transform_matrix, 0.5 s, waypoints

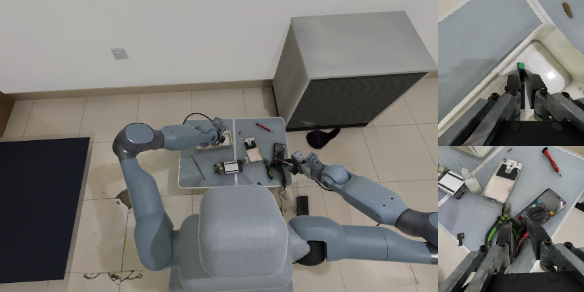R 366 -301 110, 51 39 -77, 61 -79 0, 22. L 566 -1 14, 35 -26 -90, -60 -80 0, 8. Camera -5 34 1202, 40 -1 -92, -6 -100 -1
right matrix: 0.611 0.607 0.508 0.366 0.465 -0.795 0.390 -0.301 0.640 -0.002 -0.768 0.110; gripper: 0.022
left matrix: 0.719 -0.602 0.346 0.566 -0.545 -0.798 -0.257 -0.001 0.431 -0.004 -0.902 0.014; gripper: 0.008

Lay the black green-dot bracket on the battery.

right matrix: 0.612 0.606 0.508 0.366 0.465 -0.795 0.389 -0.301 0.640 -0.001 -0.769 0.110
left matrix: 0.725 -0.600 0.338 0.563 -0.544 -0.800 -0.252 0.000 0.421 -0.001 -0.907 0.054; gripper: 0.000
